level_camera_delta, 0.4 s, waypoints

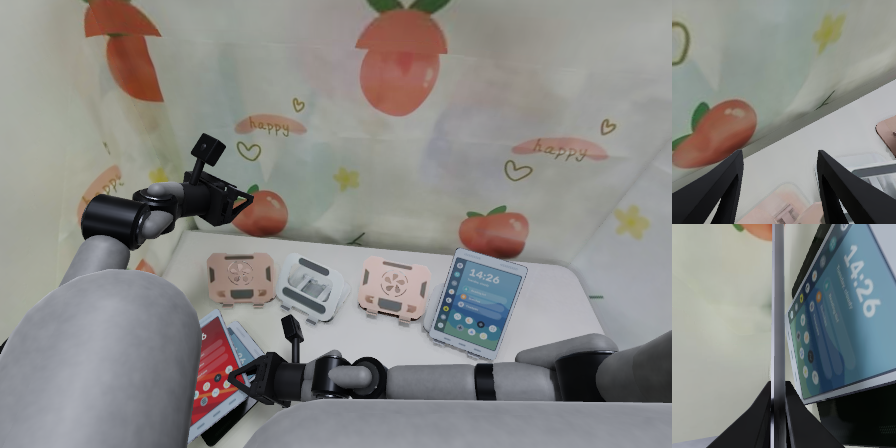R -176 601 221, -95 27 15, 28 96 8, 7. L -189 418 501, 52 49 70, 80 0 -60, 47. Base. Camera 675, 0 71 71, 100 0 0

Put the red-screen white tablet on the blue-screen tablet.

R495518500501500503513 L500500500500500500499 B500500500
